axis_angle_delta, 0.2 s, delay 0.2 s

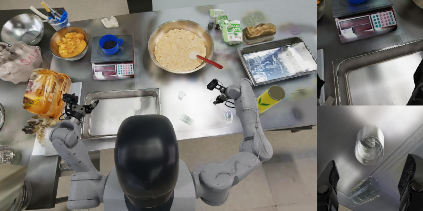R 496 -429 97, 20 19 -96, 70 -72 0, 83. L 456 344 284, 93 -26 -26, -27 -96 -2, 121. Camera 29 -46 1209, 36 0 -93, -4 -100 -2

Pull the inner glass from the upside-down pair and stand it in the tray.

right position: 0.6 0.6 -3.8; rotation: -0.86 0.50 -0.07 0.5; gripper: 7.8
